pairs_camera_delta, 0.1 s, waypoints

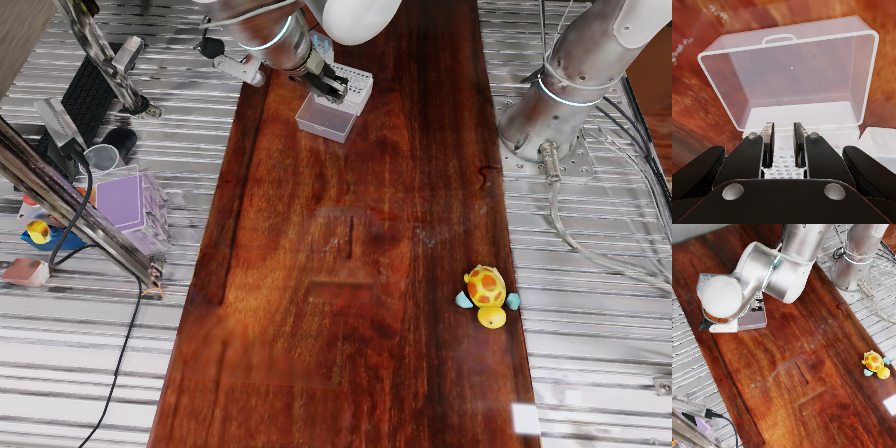R -6 -277 835, 32 6 95, -83 -46 31, 16. Camera 691, 0 -45 -89

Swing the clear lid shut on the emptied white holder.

position x=+32 y=+48 z=-23 rotation rx=+21.4 ry=-4.6 rz=-7.9
